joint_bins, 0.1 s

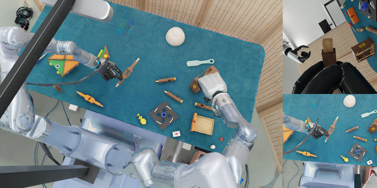R joints 51 -5 -1 -105 -132 42 53, 348 -336 362, -17 18 -97, 81 58 -4, 28, tips -21 90 118, -41 113 145, -39 76 93, -50 75 74, -64 75 60. L joints -88 -58 3 -95 2 -15 -41, 344 23 216, -10 -99 -8, 50 2 -87, 19, tips 10 96 116, 34 111 147, 30 72 85, 43 79 70, 57 75 56. Camera 7 -193 1224, 28 10 -95, 34 -94 0

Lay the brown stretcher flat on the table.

128 125 130 123 135 128 118 79 128 128 128 128 128 128 128 128 128 128 128 128 128 128 128 125 125 132 114 129 153 128 0 128 128 128 128 128 128 128 128 128 128 128 128 128 128 128
